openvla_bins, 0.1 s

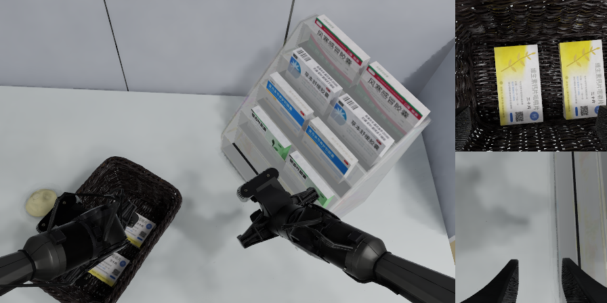R 74 117 805, -22 2 98, 83 -52 20, 35. L -239 172 772, -29 27 92, 57 -72 40, 99. Camera 897, 4 -50 -86

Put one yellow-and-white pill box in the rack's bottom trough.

128 128 128 128 128 128 91 127 129 128 127 127 126 253
